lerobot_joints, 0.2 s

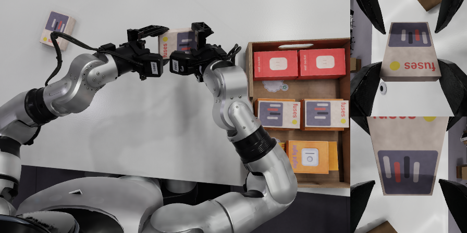R joints -22 -56 20 -19 -12 25 54, 341 -155 122, 61 37 -69, 77 -9 63, 75. L joints -58 19 -56 -4 3 42 -36, 336 -98 138, 44 -65 -61, -76 8 -64, 57. Camera 147 -198 740, 7 13 -99, 1 -99 -13
{"right_j1.pos": -21.5, "right_j2.pos": -55.9, "right_j3.pos": 19.6, "right_j4.pos": -19.5, "right_j5.pos": -12.2, "right_j6.pos": 25.4, "right_j7.pos": 53.9, "right_grip.pos": 96, "left_j1.pos": -58.3, "left_j2.pos": 19.2, "left_j3.pos": -56.2, "left_j4.pos": -4.1, "left_j5.pos": 3.1, "left_j6.pos": 42.4, "left_j7.pos": -36.1, "left_grip.pos": 73}

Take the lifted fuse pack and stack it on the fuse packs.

{"right_j1.pos": -19.2, "right_j2.pos": -57.8, "right_j3.pos": 16.9, "right_j4.pos": -15.9, "right_j5.pos": -10.5, "right_j6.pos": 19.6, "right_j7.pos": 53.8, "right_grip.pos": 100, "left_j1.pos": -56.4, "left_j2.pos": 22.9, "left_j3.pos": -54.3, "left_j4.pos": -8.6, "left_j5.pos": 2.4, "left_j6.pos": 43.8, "left_j7.pos": -36.7, "left_grip.pos": 51}
